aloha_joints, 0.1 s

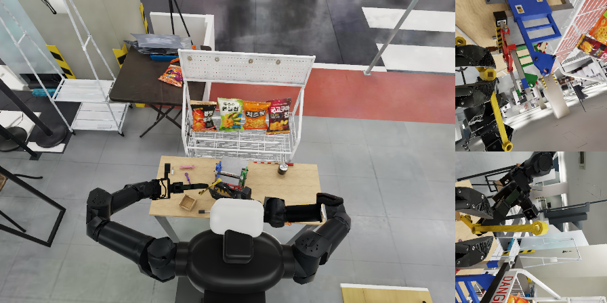R joints -65 -47 113 -118 -57 -22 -24, 378 98 238, 52 85 -11, 84 -53 -12, 31. L joints 104 113 68 -96 118 20 -46, 399 131 199, 19 -96 -20, -34 -25 91, 20. Camera -125 42 1408, 52 -1 -85, 2 -100 3
[1.814, 1.967, 1.186, -1.675, 2.058, 0.351, -0.802, 0.21, -1.140, -0.819, 1.973, -2.064, -0.995, -0.376, -0.418, 0.34]

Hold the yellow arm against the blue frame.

[1.814, 1.967, 1.187, -1.674, 2.058, 0.351, -0.802, 0.00, -1.140, -0.819, 1.972, -2.062, -0.997, -0.376, -0.415, 0.00]
